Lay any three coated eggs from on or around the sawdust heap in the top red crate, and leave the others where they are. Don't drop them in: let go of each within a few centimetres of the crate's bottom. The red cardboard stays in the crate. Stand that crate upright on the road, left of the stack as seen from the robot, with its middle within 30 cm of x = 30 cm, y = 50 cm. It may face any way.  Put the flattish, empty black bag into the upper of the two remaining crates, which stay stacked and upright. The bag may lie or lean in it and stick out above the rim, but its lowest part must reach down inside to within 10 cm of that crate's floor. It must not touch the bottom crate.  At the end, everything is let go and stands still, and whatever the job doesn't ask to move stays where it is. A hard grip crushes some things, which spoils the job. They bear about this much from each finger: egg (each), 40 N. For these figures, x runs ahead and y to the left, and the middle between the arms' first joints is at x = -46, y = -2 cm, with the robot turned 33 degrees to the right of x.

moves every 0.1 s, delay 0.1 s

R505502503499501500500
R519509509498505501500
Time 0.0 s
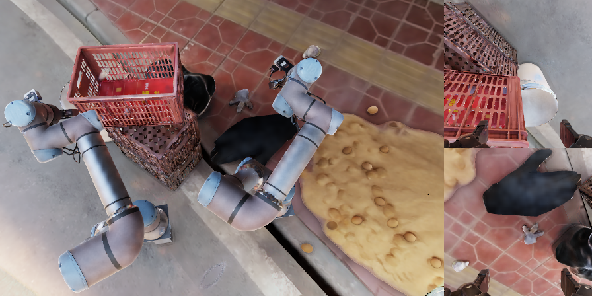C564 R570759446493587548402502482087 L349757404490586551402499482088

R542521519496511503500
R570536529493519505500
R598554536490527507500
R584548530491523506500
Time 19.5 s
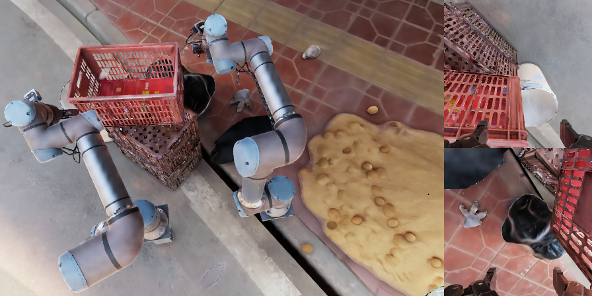C564 R493765493487590541401487496071 L349757404490586551402499482088

R623560560493528501500
R597547544495521501500
R635563549493529502500
R606549535495522501500
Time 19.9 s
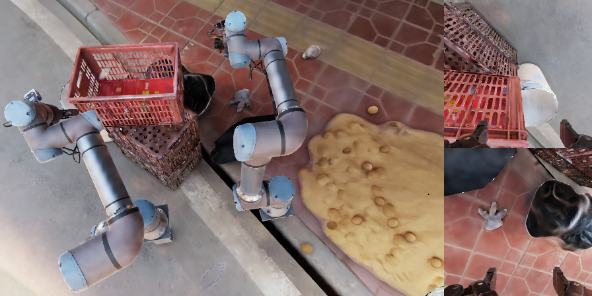C564 R519777507495592538402487517071 L349757404490586551402499482088

R645565535493530502500
R613551524495523502500
R653567518493531503500
R619553510494524502500
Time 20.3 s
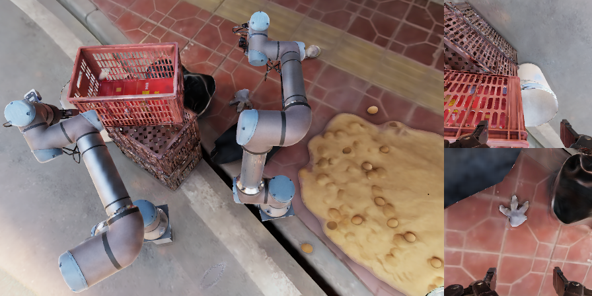C564 R549791516501594534409487539071 L349757404490586551402499482088

R656569500493532503500
R621554496494524502500
R657570482493532504500
R621554482495525503500
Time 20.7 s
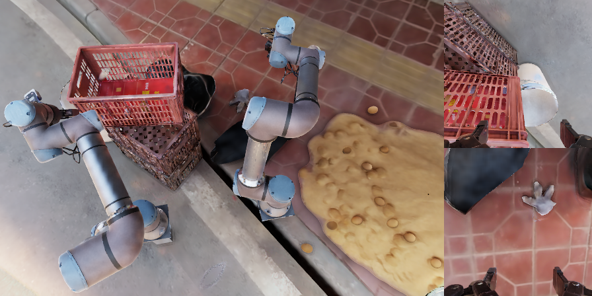C564 R582805518507596528420488559071 L349757404490586551402499482088

R653570463494532504500
R617554468495525503500
R646569446494532505500
R611553455495524504500
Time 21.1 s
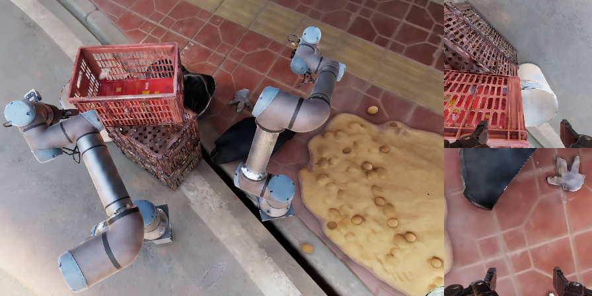C564 R616819513510597522437489577071 L349757404490586551402499482088

R636567431495531505500
R603552444496524504500
R623565418495531505500
R592551435496524504500
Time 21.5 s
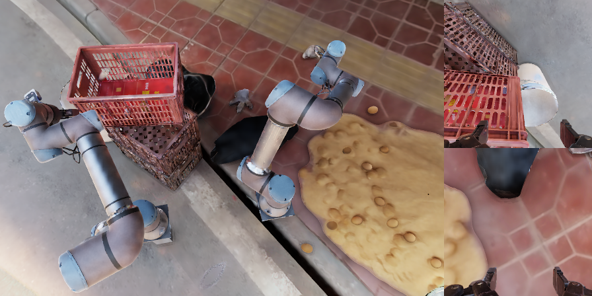C564 R646833500511598516457491590071 L349757404490586551402499482088

R609563409496530505500
R581549428497523504500
R594559403496528506500
R569546424497522505500
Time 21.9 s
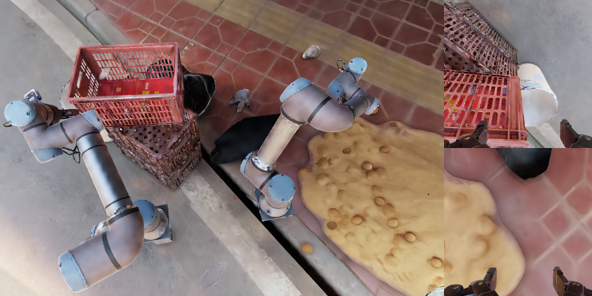C564 R670846482511599510478492597071 L349757404490586551402499482088

R578555401497527506500
R557543424498521504500
R563551403497525505500
R563556388497528506500
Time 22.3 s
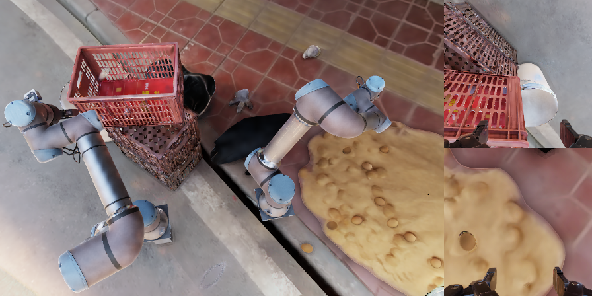C564 R688857462508599506498494600071 L349757404490586551402499482088

R550546407498523505500
R547549397498525506500
R540549396498525506500
R535548395498525506500
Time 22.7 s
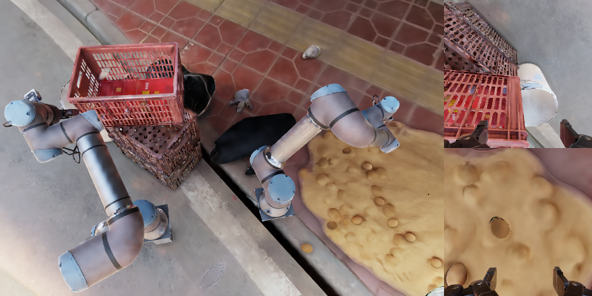C564 R703869438505600502519497598071 L349757404490586551402499482088

R528545401498523505500
R520538417499519504500
R513528438499514503500
R507519460500509502500
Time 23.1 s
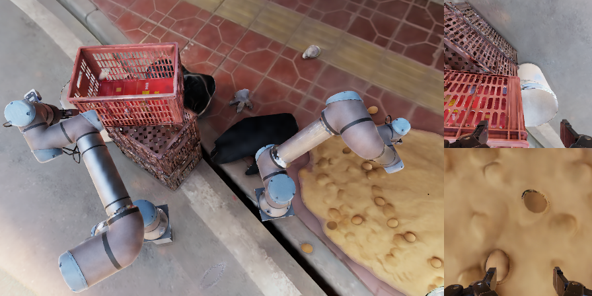C564 R710879416501600501537499593071 L349757404490586551402499482088

R503512477500506502500
R501507488500503501500
R500505495
R500503498
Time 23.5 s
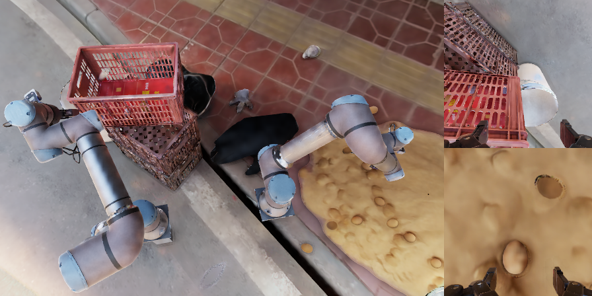C564 R712881410501600501541499591071 L349757404490586551402499482088

R499503499
R499502500
hold
hold
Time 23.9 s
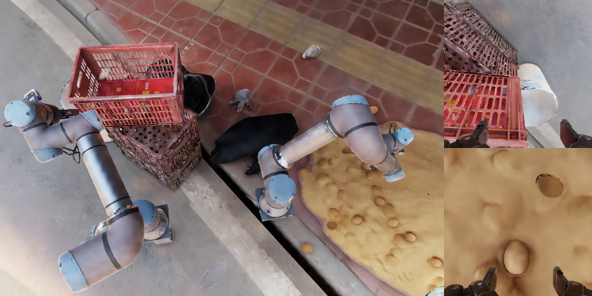C564 R711882410500600500541499591071 L349757404490586551402499482088

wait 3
R498517499
R493548495500497500500
R490563493500497500500
R491556494500497500500
R493540495
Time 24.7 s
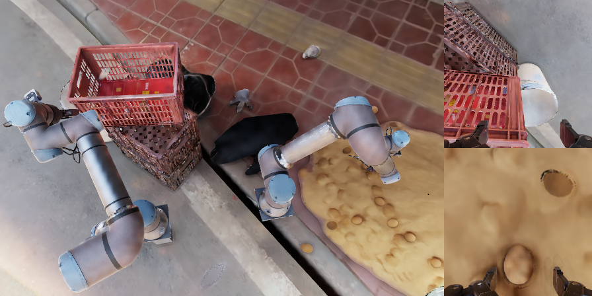C564 R710892409500600500539500592071 L349757404490586551402499482088

R496522497
R498511498
R499505498
R500502499
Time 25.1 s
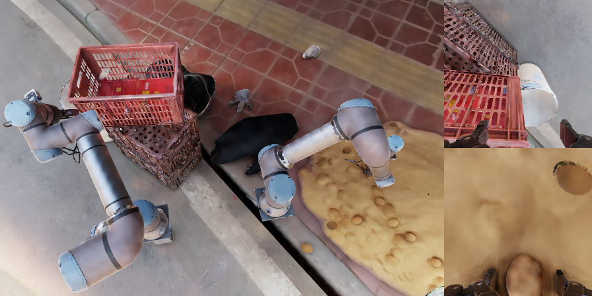C564 R709898408500600500539500592071 L349757404490586551402499482088

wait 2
R501498500
R501498500
R501498500
R501498500
R501498500
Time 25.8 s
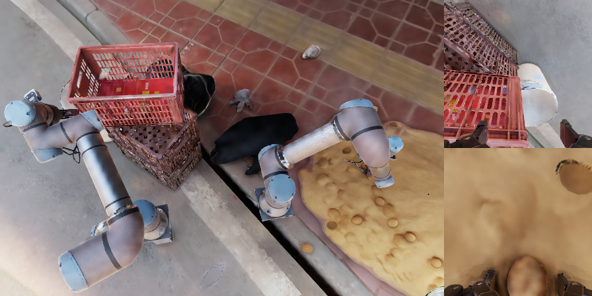C564 R709898408500600500539500592071 L349757404490586551402499482088

R501498500
hold
hold
hold
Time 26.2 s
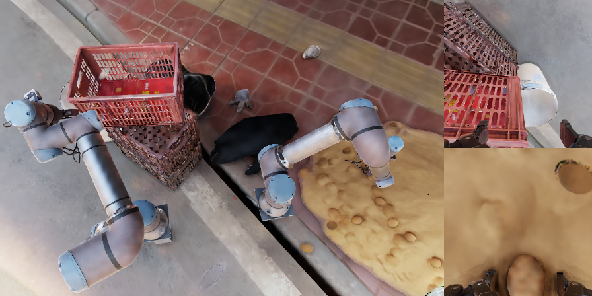C564 R709898408500600500539500592071 L349757404490586551402499482088

R500500500500500500460
R499500500500500500460
R499500500500500500460
hold
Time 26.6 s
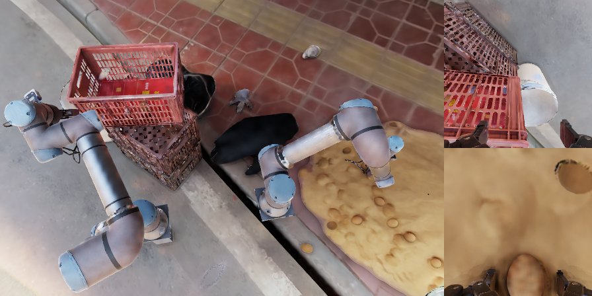C564 R709898408500600500539500592061 L349757404490586551402499482088

R499500500500500500460
R500500500500500500460
R500494500500500500460
R500488500500500500460
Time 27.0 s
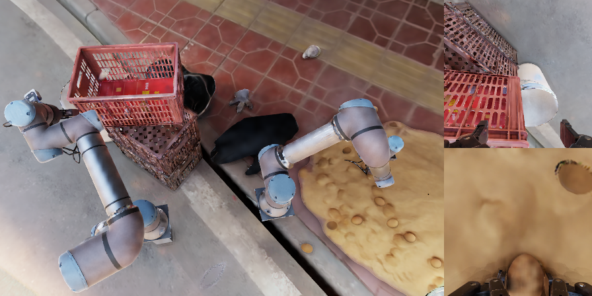C564 R709897408500600500539499592045 L349757404490586551402499482088

R500483500500500500460
R500479500
R500477500
R500476500
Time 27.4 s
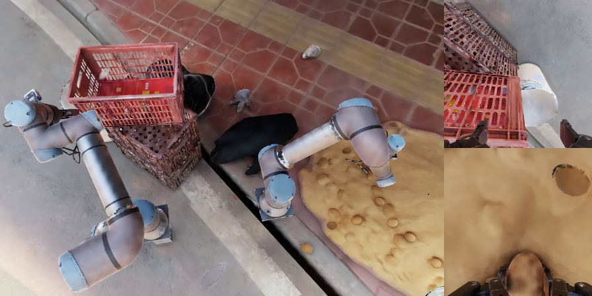C564 R709893408500600500539499592045 L349757404490586551402499482088

R500478500
R499484500
R499490500
R500494500
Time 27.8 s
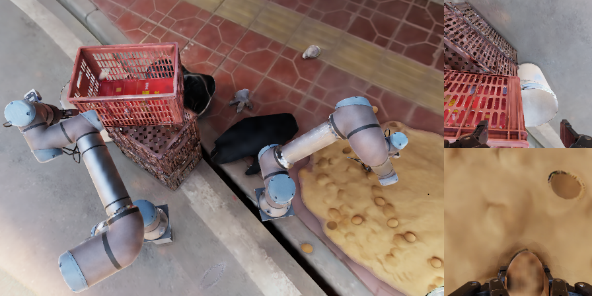C564 R709888408500600500539499592045 L349757404490586551402499482088

R500497500
hold
hold
hold
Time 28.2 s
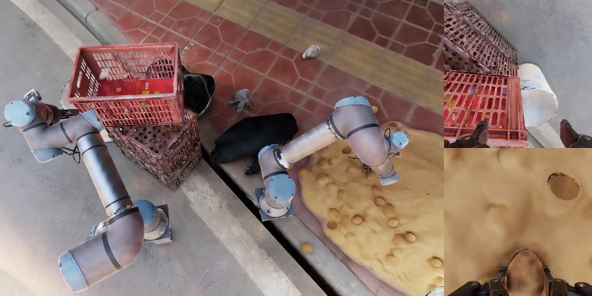C564 R709888408500600500539500592045 L349757404490586551402499482088

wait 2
R500499504500499500490
R499495515500495499490
R497488533500490498490
R494478556500483497490
R488467580501476496490
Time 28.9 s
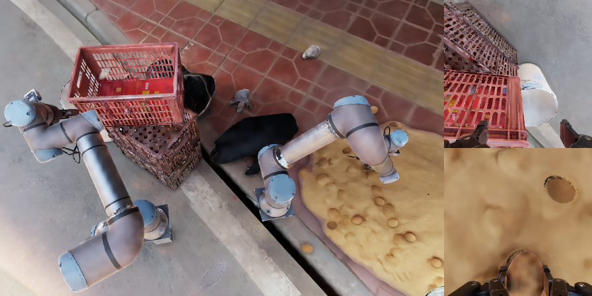C564 R708886413501600501534499594045 L349757404490586551402499482088

R480457605501469495490
R467446628502462493490
R471456605501469494490
R457448619502465494490
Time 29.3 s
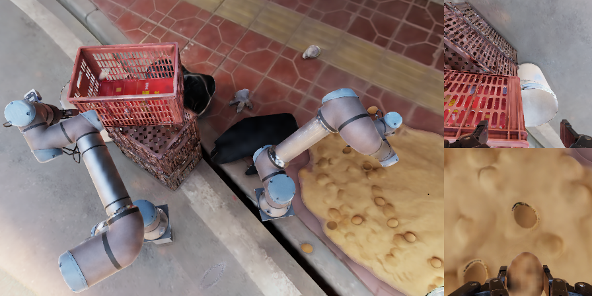C564 R703875438505600502508497600045 L349757404490586551402499482088

R465461587501474495490
R447450608502467494490
R457461582502475495490
R434446608502466494490
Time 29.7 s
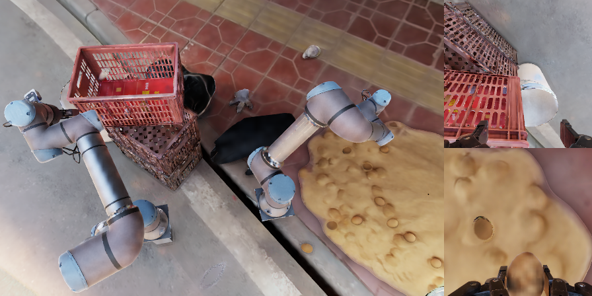C564 R692865461509599506483496599045 L349757404490586551402499482088

R446458583502474495490
R418442608503464494490
R433454583502472495490
R400438605503462494490
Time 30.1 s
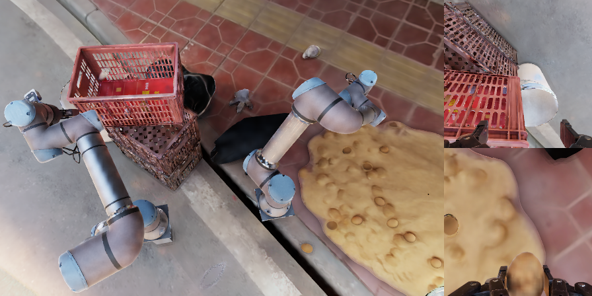C564 R676853484511599510459495591045 L349757404490586551402499482088

R420451580503471495490
R384434598504461493490
R407448573503470495490
R368431587504460493490
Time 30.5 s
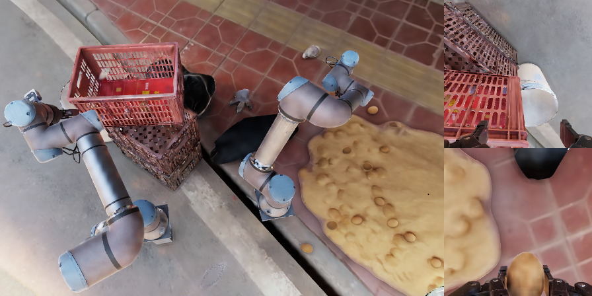C564 R652839505512598517435495576045 L349757404490586551402499482088

R395446565503469495490
R420460546502477496490
R385444553504469495490
R409456540503476496490
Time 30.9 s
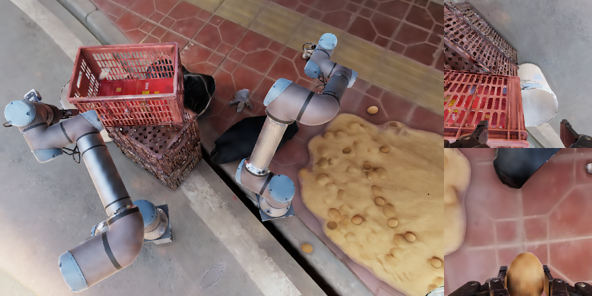C564 R627827519511597522418497557045 L349757404490586551402499482088

R358433550505463494490
R385446537504470495490
R411459526503477496490
R375444525505469495490
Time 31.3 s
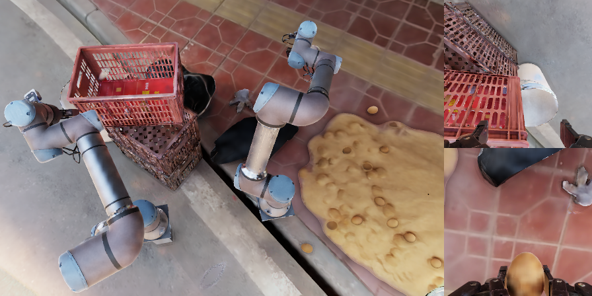C564 R599813528509596528406499534045 L349757404490586551402499482088

R401456517504476496490
R350433514506464494490
R380446509504471496490
R408459504503478497490
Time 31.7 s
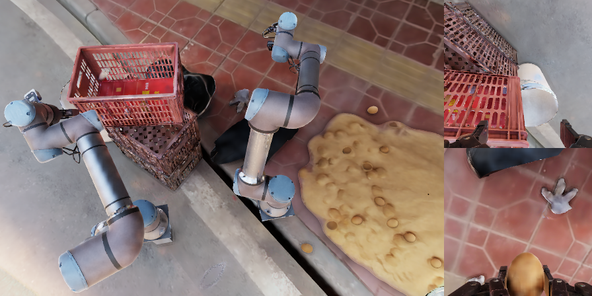C564 R570800531505594534401502511045 L349757404490586551402499482088

R376445495505471496490
R403457494504477497490
R357436481506466495490
R386449482505473496490
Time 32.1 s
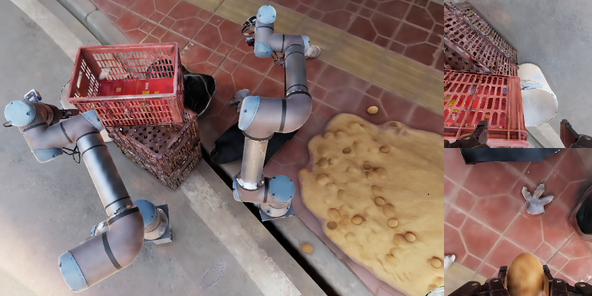C564 R545789530500593538401504490045 L349757404490586551402499482088

R354433465507465495490
R388448470506473496490
R363436452507466495490
R397451460506474497490
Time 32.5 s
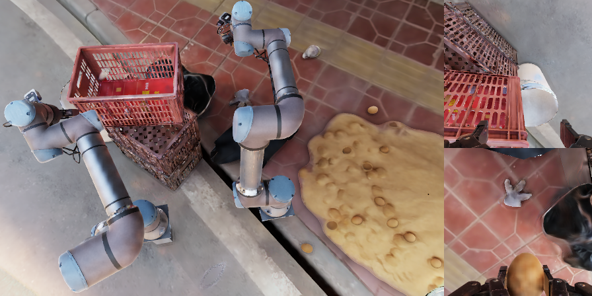C564 R514774522493591542407509465045 L349757404490586551402499482088

R377440442507468496490
R407454454505476497490
R391445437507471497490
R419458450505478498490
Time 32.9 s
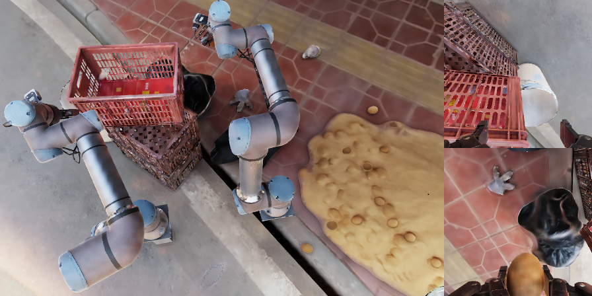C564 R488761509485589544418514445045 L349757404490586551402499482088

R408451435506474497490
R405447425507472497490
R424457437506477498490
R425456432506477498490
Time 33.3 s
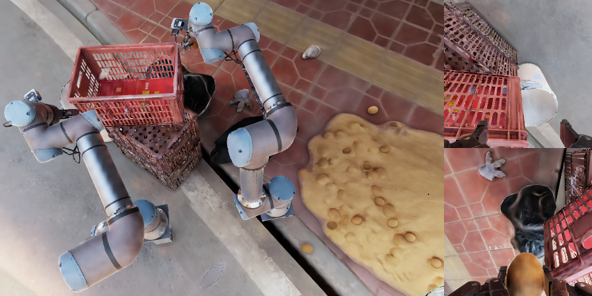C564 R466750492478587544432519429045 L349757404490586551402499482088

R434459434506478498490
R442463439505480499490
R455471450504484499490
R470481466503490499490
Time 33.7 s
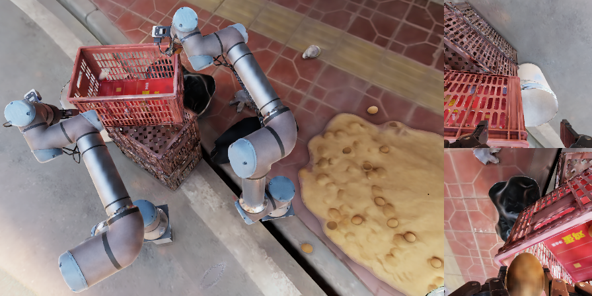C564 R452740477471585544445523420045 L349757404490586551402499482088

R482489480501494500490
R491495489501497500490
R496498495
R498499497
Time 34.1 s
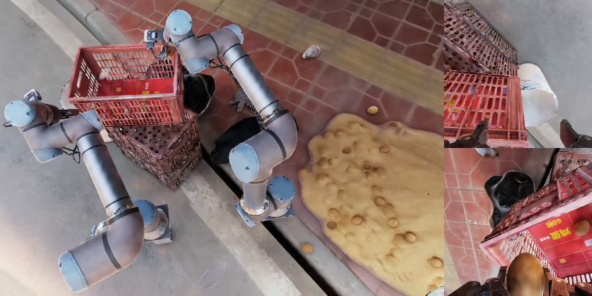C564 R448737472469584544449524417045 L349757404490586551402499482088

hold
hold
hold
hold
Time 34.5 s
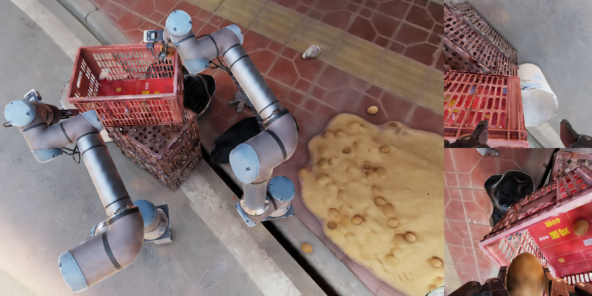C564 R448737471469584544450524417045 L349757404490586551402499482088

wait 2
R496508503498499498490
R485529509494496493490
R470562516488491487490
R455599521482485480490
R443634520476480474490
R453613515480483478490
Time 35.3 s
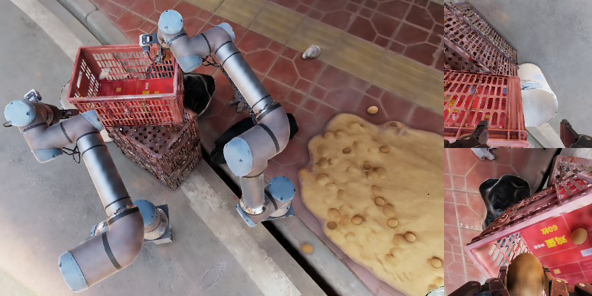C564 R440753475476592532460521411045 L349757404490586551402499482088

R451631508477480475490
R466597503483485482490
R464613497480482480490
R465621491479481479490
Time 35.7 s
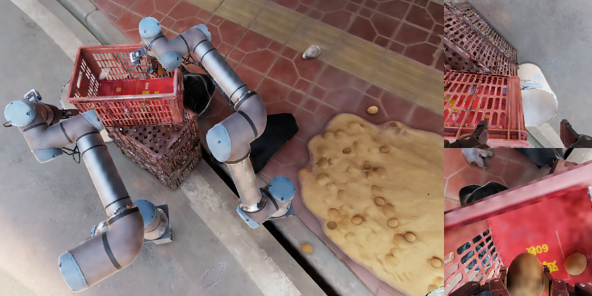C564 R429781476491599514477512403045 L349757404490586551402499482088

R473598491483485483490
R476596487483485484490
R483576488486488487490
R489554491490492491490
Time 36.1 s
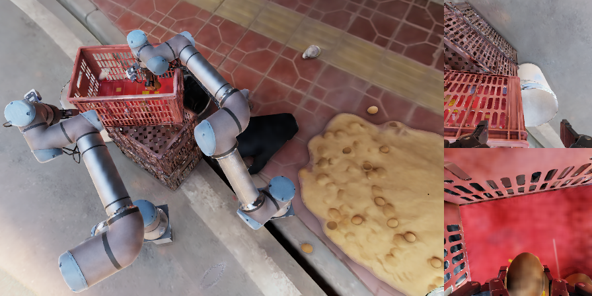C564 R422806474505600500491500400045 L349757404490586551402499482088

R493535494494495494490
R497519497497497497490
R499510498
R500505499
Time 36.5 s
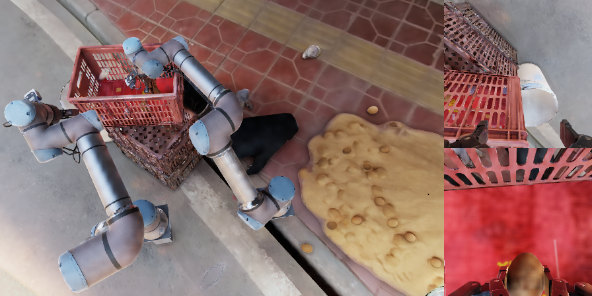C564 R421813472510599495495496400045 L349757404490586551402499482088

R500503500
R500503500
R500502500
hold
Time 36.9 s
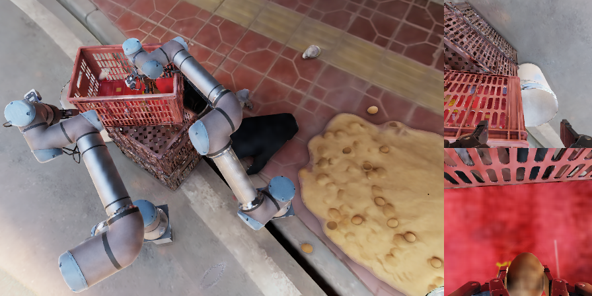C564 R421814472510599495496496400045 L349757404490586551402499482088

hold
R500499500500500500526
R500499500500500500526
R500499500500500500526
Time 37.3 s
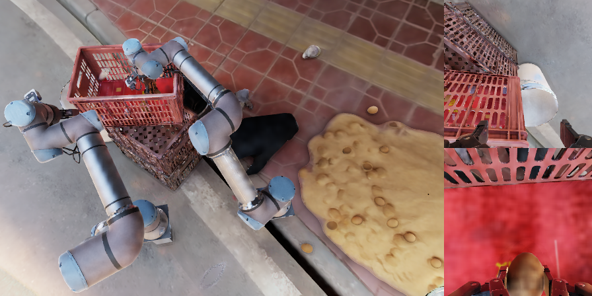C564 R421815472510599495496496400045 L349757404490586551402499482088

R500499500500500500526
R500499500500500500525
R500499500500500500511
hold
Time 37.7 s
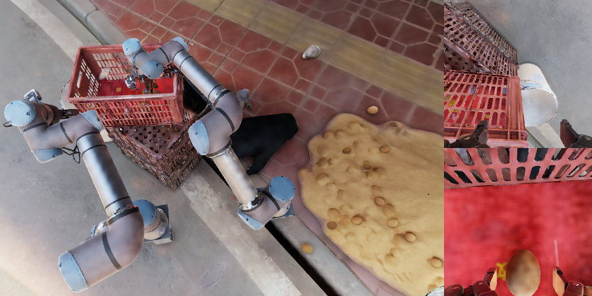C564 R421814472510599495496496400071 L349757404490586551402499482088

hold
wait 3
R505484505502500501500
R520442515507501506500
R542386525514502511500
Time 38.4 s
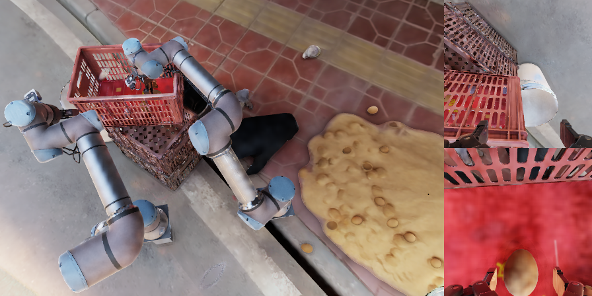C564 R421813473510599496496496400071 L349757404490586551402499482088

R540391523514502511500
R559353523519502514500
R548386515515502510500
R563360510519502512500
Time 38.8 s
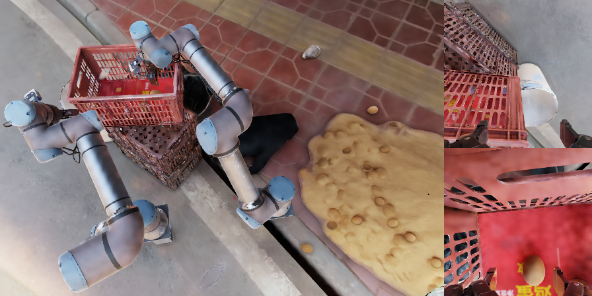C564 R432783479500600508494508400071 L349757404490586551402499482088

R550393505515501509500
R558383500517502509500
R552399496515501508500
R540424496512501506500
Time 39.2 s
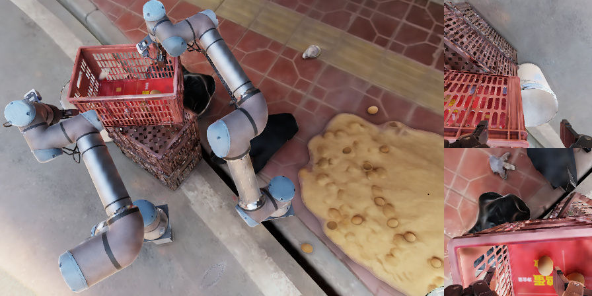C564 R445756481491597521492520402071 L349757404490586551402499482088

R527450496508501504500
R515472498505501502500
R508486499
R504492499
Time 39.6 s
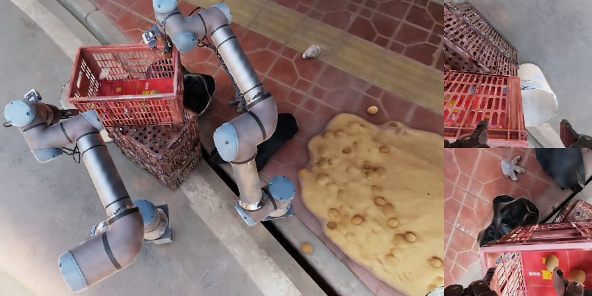C564 R451744480488596527490526404071 L349757404490586551402499482088

R503496500
R502497500
hold
hold
